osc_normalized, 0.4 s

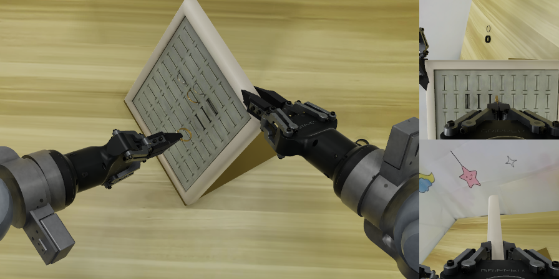R 415 13 202, 63 68 -37, 48 -72 -51, 16. L 369 102 131, 48 -71 -51, -30 41 -86, 2. Camera 97 40 1000, 30 2 -95, 6 -100 0

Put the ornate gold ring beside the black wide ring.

[0.000, 0.000, 0.000, 0.000, 0.000, 0.000, 1.00, -0.159, -0.063, 0.057, 0.019, 0.019, 0.020, 1.00]
